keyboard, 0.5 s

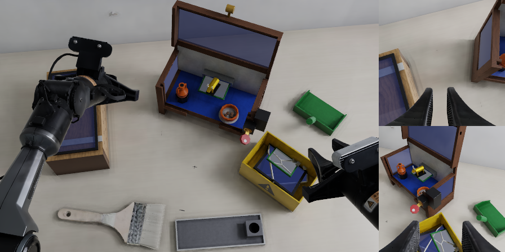R 234 676 289, -33 48 81, 93 0 37, 41. L -167 754 475, 15 77 61, 97 -1 -23, 14. Camera 950, 0 89 45, 100 0 0

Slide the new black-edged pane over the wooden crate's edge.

L> a59 f20 s8 k5 q7 x3
